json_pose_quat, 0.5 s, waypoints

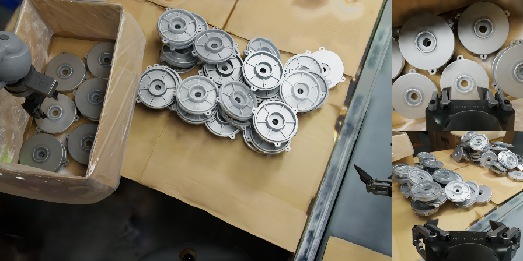R 301 -467 168, 77 30 -57, 37 -93 0, 102. L 553 311 57, 0 0 -100, -87 50 0, 54. Camera 132 -30 1140, 27 -3 -96, -12 -99 0
{"right": {"position": [0.301, -0.467, 0.168], "rotation": [0.086, -0.869, -0.167, -0.458], "gripper": 0.102}, "left": {"position": [0.553, 0.311, 0.057], "rotation": [0.001, 0.499, -0.867, 0.000], "gripper": 0.054}}

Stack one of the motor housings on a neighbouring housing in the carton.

{"left": {"position": [0.550, 0.309, 0.029], "rotation": [0.002, 0.499, -0.867, 0.000]}}
